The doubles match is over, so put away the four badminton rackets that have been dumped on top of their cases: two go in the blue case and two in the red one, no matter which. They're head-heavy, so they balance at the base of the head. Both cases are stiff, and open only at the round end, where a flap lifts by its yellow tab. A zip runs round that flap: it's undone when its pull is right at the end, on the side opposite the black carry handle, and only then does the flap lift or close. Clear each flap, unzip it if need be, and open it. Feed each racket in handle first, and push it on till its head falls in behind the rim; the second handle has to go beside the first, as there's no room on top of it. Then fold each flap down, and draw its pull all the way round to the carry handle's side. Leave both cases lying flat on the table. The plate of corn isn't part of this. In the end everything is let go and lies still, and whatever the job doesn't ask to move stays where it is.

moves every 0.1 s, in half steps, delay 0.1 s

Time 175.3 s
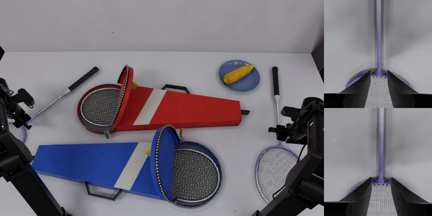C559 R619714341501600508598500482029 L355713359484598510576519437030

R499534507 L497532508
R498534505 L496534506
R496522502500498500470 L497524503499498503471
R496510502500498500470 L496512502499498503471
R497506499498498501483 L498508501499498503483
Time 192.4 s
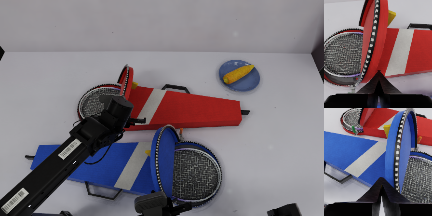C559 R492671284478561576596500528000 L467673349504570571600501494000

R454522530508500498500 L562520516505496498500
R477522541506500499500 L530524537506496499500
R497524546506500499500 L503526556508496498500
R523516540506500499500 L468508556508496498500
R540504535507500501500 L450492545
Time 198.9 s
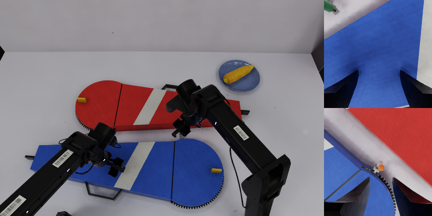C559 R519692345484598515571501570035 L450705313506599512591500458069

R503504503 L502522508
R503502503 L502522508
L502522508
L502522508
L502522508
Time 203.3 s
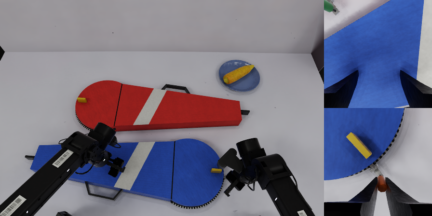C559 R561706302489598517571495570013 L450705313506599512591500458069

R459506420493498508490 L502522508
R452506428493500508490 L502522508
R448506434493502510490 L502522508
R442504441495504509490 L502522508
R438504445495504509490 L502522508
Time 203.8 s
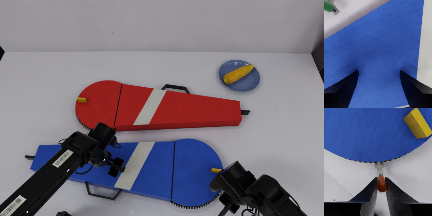C559 R553706285489598515568496573013 L450705313506599512591500458069

R435504453497506508490 L502522508
R433504460499508507490 L502522508
R432504467499508507490 L502522508
R430504472500508504490 L502522508
R429504480500506504490 L502522508
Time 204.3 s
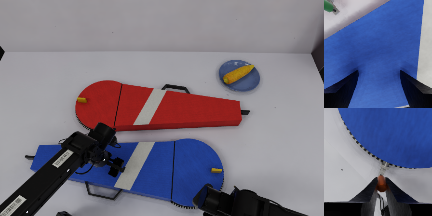C559 R539706275487598513568499573012 L450705313506599512591500458069

R429504484501506502490 L502522508
R429504493 L502522508
R428502497 L502522508
R434502504 L502522508
R444504508 L502522508
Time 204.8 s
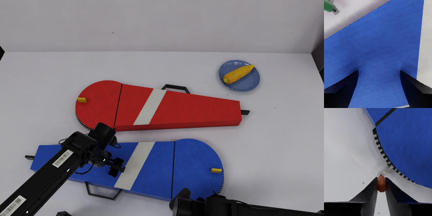C559 R522706272487598513570500572012 L450705313506599512591500458069

R458504508 L502522508
R465504509 L502522508
R472504511 L502522508
R476504509 L502522508
R485504507 L502522508
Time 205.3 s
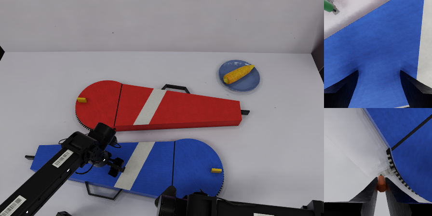C559 R513706273487598513570500571012 L450705313506599512591500458069

R487504506 L502522508
R482504508 L502522508
R476504511 L502522508
R471504513502498505490 L502522508
R466502513504498509490 L502522508
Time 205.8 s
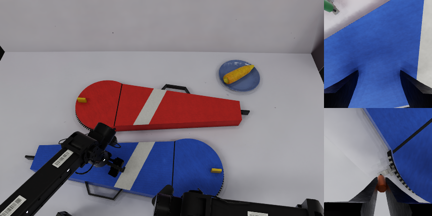C559 R512706274491599512570498571013 L450705313506599512591500458069

R465502514505500511490 L502522508
R465502514505500511490 L502522508
R466502513506500513490 L502522508
R465502514506500513490 L502522508
R465502514506500513490 L502522508
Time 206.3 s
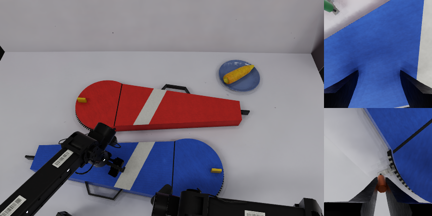C559 R512706273493599511570497571013 L450705313506599512591500458069

R466502513507500515490 L502522508
R465502514507500515490 L502522508
R465502514507500515490 L502522508
R465502514506500513490 L502522508
R465502514506500513490 L502522508
R476500509507500515490 L499494518500494500500
R485498507507500515490 L498466529502488499500
R491498504506500513490 L497454532504486500500
R493498503505500506524 L490446542504486500467
R493498503504500505524 L485454553503486501467
R495498504503500503519 L483464563503482501479
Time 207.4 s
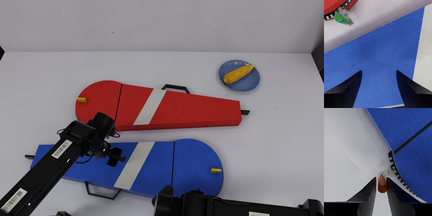C559 R511706274487598513570500571024 L450698320505599512594500466049

R502498504 L484472562504480500495
R503498503 L484482562504478500500
R503498503 L483486565505476502500
R505470502 L485490558505480502500
R505440498 L486490551504484500500
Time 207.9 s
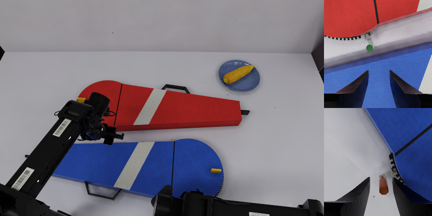C559 R511705274486598513570500571035 L447693334503599515598500482037

R506420495 L486492546504486500500
R509446496 L491494533503490501500
R511478528501502497500 L494496516501494502500
R507496558502504499500 L495496509
R502498576503506501534 L494498507
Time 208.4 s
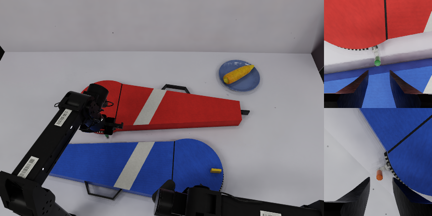C559 R512694278487598515572499570035 L445692340502599516599499490037

R496498574503504503534 L496498506
R496498574504502505522 L496498506
R496498574502502505505 L496498506
R495498575502502505500 L496498506
R495500575502502505500 L497498503
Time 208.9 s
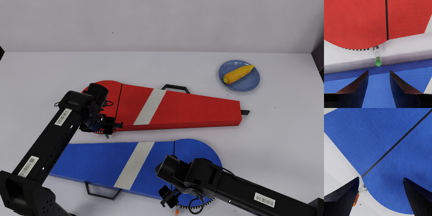C559 R512694297486597519576499565069 L445692341501599516600500490037

R495498575502502505500
R495498575504502505500
R495498575504502505500
R495498575502504505500
R495498577502504505500
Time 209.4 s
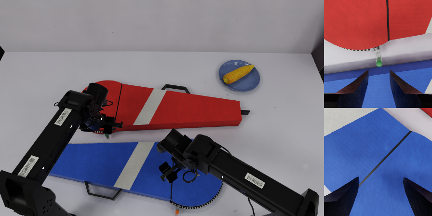C559 R512695315485596522579498561069 L445692341501599516600500490037

R495500575502504505500
R495500575502502505500
R495500575504502505500
R495498577504504505500
R495498577502504505500
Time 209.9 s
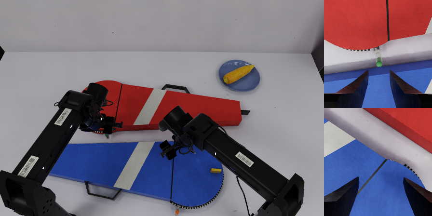C559 R513695331484595526582498558069 L445692341501599516600500490037

R495500577502504505500
R495502577502504505500
R495502577502504505500
R495500577502504505500
R496502574502504504500
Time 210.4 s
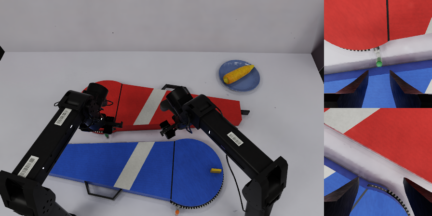C559 R512695350483594529585498553069 L445692341501599516600500490037

R496502574502502504500
R498504573502504504500
R498504573502504504500
R498512573502504504500
R499518571502504504500
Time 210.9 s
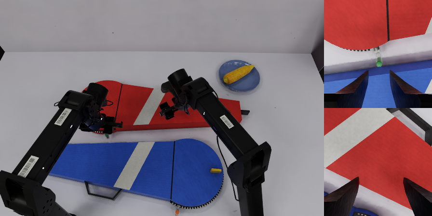C559 R512694370483592534588498548069 L445692341501599516600500490037

R500544548
R498558525
R494548511
R493538510
R494536507
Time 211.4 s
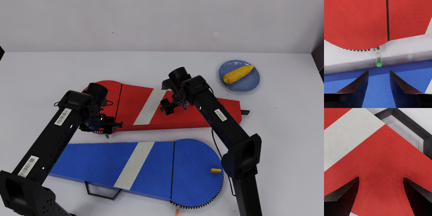C559 R513703376484593534588498547069 L445692341501599516600500490037

R495524504
R495520504
R497528503
R498534501
R499534498
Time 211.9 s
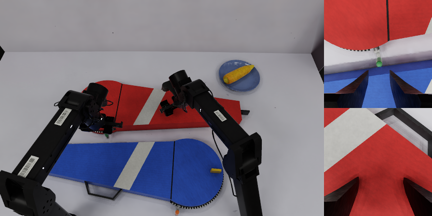C559 R512706377481591537588500547069 L445692341501599516600500490037

R501538497495500498500
R502544495492500497500
R504548494492500497500
R506554493491500495500
R505556491490498493500
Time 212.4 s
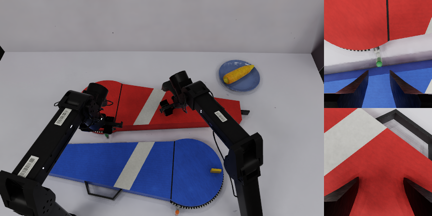C559 R511706378479590539588500547069 L445692341501599516600500490037

R507556490489498494500
R508556488486500493500
R507556486486500493500
R509556485485498491500
R509556485485500491500
R509556485485500491500
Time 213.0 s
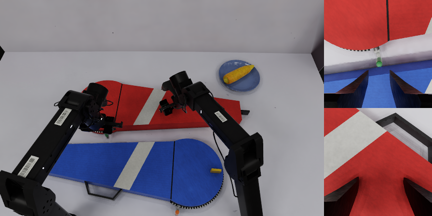C559 R511706379478589541588500547069 L445692341501599516600500490037

R509554485486500493500
R509556485486498493500
R509556485485500491500 L502522504
R509556485485500491500 L501542506
R510556482485498491500 L502552508
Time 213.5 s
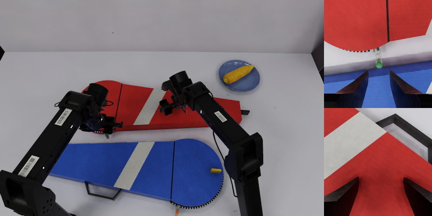C559 R511706379478589541588500547069 L445694341501599517600500490037

R510556482485498491500 L500550509
R510554482485500491500 L500546509
R510556482485500491500 L502542508
R510556482485498491500 L502528505500500500471
R510554482485498491500 L501514502500500500471
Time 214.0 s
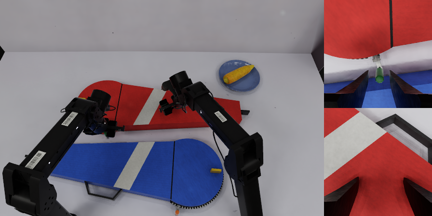C559 R511706379478588541588500547069 L445703343501599517600500490031

R510554484485500491500 L499506498500500500483
R510556482485500491500 L499506498
R510556482485500491500 L499506498
R510554482485498491500 L499506498
R510556482485498491500 L474512496
R510556482485500491500 L447516495
R510554482485500491500 L425514495
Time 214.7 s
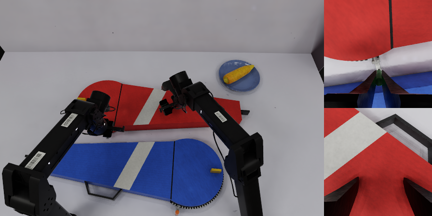C559 R511706379478588541588500547069 L443704343503598519599499489012

R510556482485500491500 L420514499
R510556484485500491500 L422514507
R510554482485498491500 L424514513
R510554482485498491500 L425514519
R510556482485500491500 L428514524
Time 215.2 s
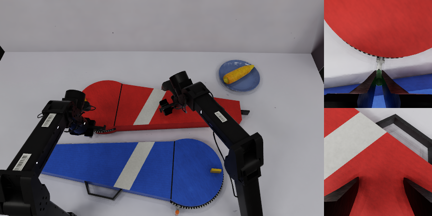C559 R511706379478588541588500547069 L425704345503598519600499491012

R510556482485500491500 L433514531
R510554482485498491500 L439514535
R510556484485498491500 L443512539
R510556482485500491500 L447514544
R510556482485500491500 L454514549
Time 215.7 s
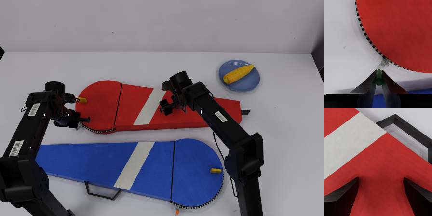C559 R511706379478588541588500547069 L410704354502598519600500491012

R510556482485500491500 L458514552498502501490
R510556482485498491500 L462514557502502499490
R510556482485498491500 L468514561506502499490
R510556482483498492500 L476514568508502498490
R510554482483500492500 L480514573508500498490
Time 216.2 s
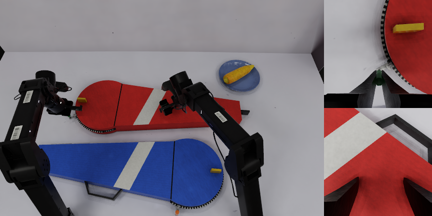C559 R511706379478588541588500547069 L402704368502597523600500490012

R510556482483500492500 L488514576508500498490
R510556482485498491500 L496514572508500498490
R510556482485498491500 L505516573510500498490
R510556482485500491500 L512516574512500497490
R510556482485500491500 L521516574514500496490
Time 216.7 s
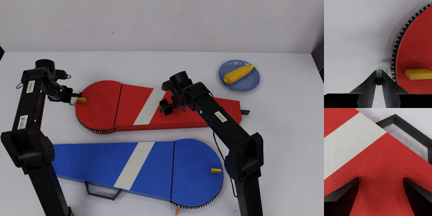C559 R511706379478588541588500547069 L400704385503595532600500491012

R510556482485498491500 L528516575516502497490
R510556482485498491500 L536516574518502496490
R510556482485500491500 L542518573518502496490
R510556482483500492500 L551518569517502494490
R510556482485500491500 L556518565517502494490
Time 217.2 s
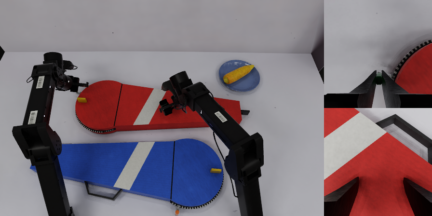C559 R511706379478588541588500547069 L405704401503589546600501492012

R510556482485498491500 L563518557517504494490
R510554482485498491500 L569520554515504495490
R510556482483500492500 L575520549514504496490
R510556482483500492500 L580520545513504494490
R510556482485498491500 L582522535511504495490
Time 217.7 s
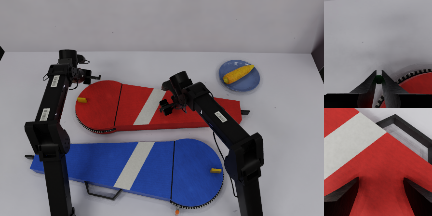C559 R511706379478588541588500547069 L415704412503581558600501492012

R510556482485498491500 L586522529509504496490
R510556482485500491500 L590522523506504495490
R510556482483500492500 L592524518505506496490
R510554482485498491500 L592524509502506495490
R510556482485498491500 L594524503500506496490
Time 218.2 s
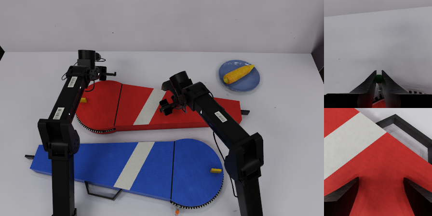C559 R511706379478588541588500547069 L432703419504574567600501493012

R510556482485500491500 L588524495498506496490
R510556482483500492500 L582524491497506497490
R510556482485498491500 L566526490497504497490
R510556482485498491500 L554526489495504498490
R510556482485500491500 L549526487493504499490
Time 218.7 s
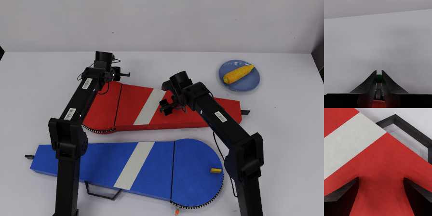C559 R511706379478588541588500547069 L445703419504573569600501493012

R510556482483500492500 L547524487492506497490
R510556482483498492500 L541526488492508497490
R510556482485498491500 L536526488492508497490
R510556482485498491500 L536526488492506497490
R510556482483500492500 L542526485492506497490
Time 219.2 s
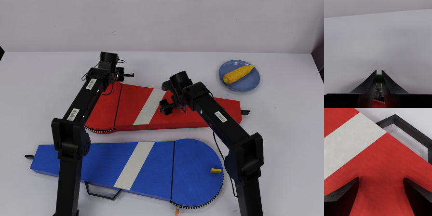C559 R511706379478588541588500547069 L448703418503573569600501494012

R510556482483500492500 L545526484492508497490
R510556482485498491500 L548526485492510497490
R510556482485498491500 L548526485492512497490
R510556482485498491500 L547526483490512498490
R510556482485500491500 L547526483490514498490
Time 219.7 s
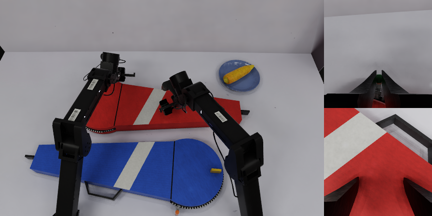C559 R511706379478588541588500547069 L448703418501573569600501497012

R510556482485500491500 L547526483490514498490
R510556482485498491500 L547526483490514498490
R510556482485498491500 L547526483490514498490
R510556482483498492500 L547526483492514497490
R510556482483500492500 L547526483492516497490
R510556482483500492500 L548526485491516495490
R510556482485498491500 L548526485489516496490
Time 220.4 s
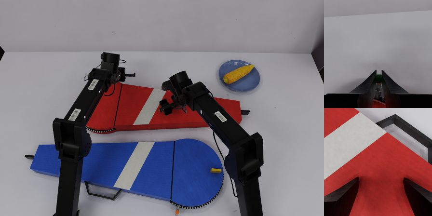C559 R511706379478588541588500547069 L448703418501572569600502497012

R510556482485498491500 L547526483489516496490
R510556482485498491500 L547526483489516496490
R510556482485500491500 L527514492491516495490
R510556482485500491500 L504502500491514495490
R510548482485498491500 L506502499491514495525
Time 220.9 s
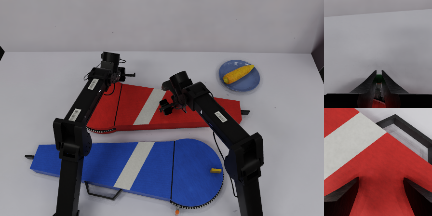C559 R511706379478588541588500547069 L449703418503574567600502494012

R510542482485498491500 L508504498496508495525
R511520482485498491500 L504502500499502498519
R511500482485500491500 L491498504
R512474477485500491500 L485494507
R508450483491498495500 L485494507
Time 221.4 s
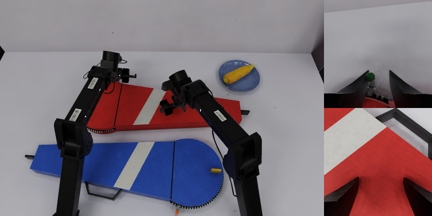C559 R512705377481591536588500547069 L451705417508576564599499489035

R502448490 L487494506
R506444484 L490452492
R509436476 L493410475
R506456480 L495422476
R503490488 L499460487
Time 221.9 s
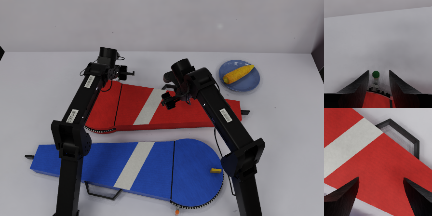C559 R514689375482592536588499547069 L450696416507575566599500490035

R499512494 L499504494
R497508499 L500510496
R496506502 L501504497
R496504500 L501504497
R498504501
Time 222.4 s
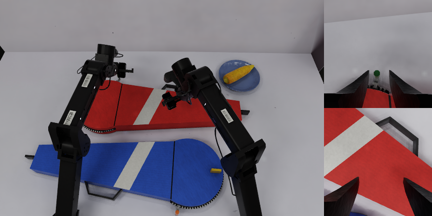C559 R514689373482592534588499547069 L449693415507575566600500490035

hold
hold
hold
hold
hold
hold
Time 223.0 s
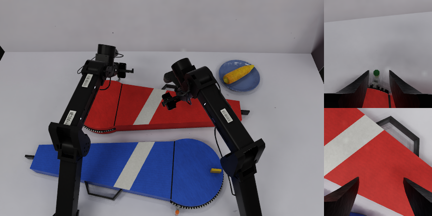C559 R514689373482592534588499548069 L449693415507575566600500490035

hold
hold
hold
hold
hold
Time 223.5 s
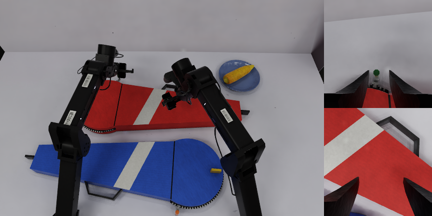C559 R514689373482592534588500548069 L449693415507575565600500490035

hold
hold
hold
hold
hold
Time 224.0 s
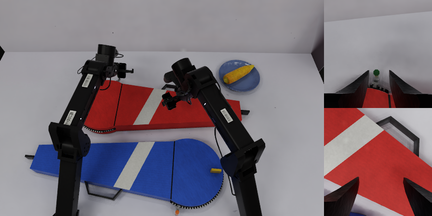C559 R514689373482592534588500548069 L449693415507575565600500490035

done
